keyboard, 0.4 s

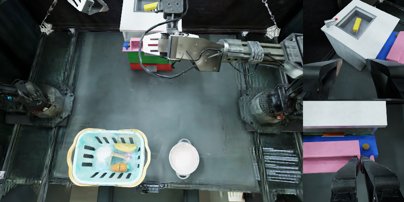R 48 491 370, 1 76 64, 100 0 -2, 3. L -158 418 475, 59 70 39, 55 -1 -83, 42. Camera 777, -1 94 34, 100 1 0

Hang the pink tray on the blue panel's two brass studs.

R> x3 L> x1
